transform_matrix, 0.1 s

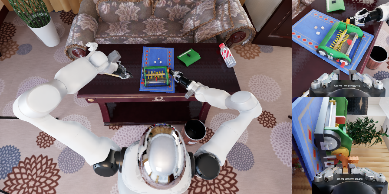R 656 -81 62, 62 78 1, -1 0 100, 14. L 517 164 171, 31 -49 -82, -85 -53 0, 23. Camera -84 43 1054, 46 2 -89, 6 -100 1
right matrix: -0.785 -0.012 0.620 0.656 0.620 -0.002 0.785 -0.081 -0.008 1.000 0.009 0.062; gripper: 0.014
left matrix: 0.434 -0.847 0.307 0.517 -0.692 -0.531 -0.488 0.164 0.576 -0.001 -0.817 0.171; gripper: 0.023

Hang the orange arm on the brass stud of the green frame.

right matrix: -0.785 -0.012 0.620 0.656 0.620 -0.002 0.785 -0.082 -0.008 1.000 0.009 0.062; gripper: 0.029
left matrix: 0.434 -0.847 0.307 0.517 -0.693 -0.531 -0.487 0.164 0.576 -0.001 -0.818 0.171; gripper: 0.024
